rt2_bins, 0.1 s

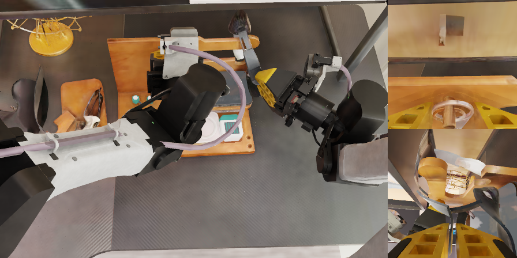R 383 -185 144, 64 77 -5, 8 -13 -99, 4. L 422 -25 158, 96 5 -27, 5 -100 -1, 34. Camera -2 -6 738, 43 -8 -90, -3 -100 7

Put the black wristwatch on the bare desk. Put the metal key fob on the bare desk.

0 128 128 129 128 128 128 255 128 128 128 128 128 128 189
